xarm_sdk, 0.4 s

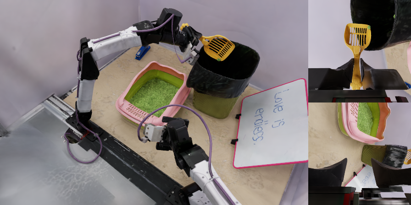R 172 -105 162, 53 65 -54, 58 19 79, 79. L 481 7 372, 73 -57 -39, -28 28 -92, 22. Camera -272 -337 938, 50 39 -78, 61 -79 0
right.set_servo_cartesian([172.3, -104.6, 161.9, 124.6, -16.5, 130.1])
right.set_gripper_position(748)
left.set_servo_cartesian([481.3, 7.4, 372.1, -112.9, 2.4, -129.1])
left.set_gripper_position(207)

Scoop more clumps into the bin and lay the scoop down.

right.set_servo_cartesian([175.9, -158.6, 160.4, 127.3, -26.5, 107.6])
right.set_gripper_position(747)
left.set_servo_cartesian([479.1, 4.5, 363.8, -123.5, -47.7, -102.4])
left.set_gripper_position(1)
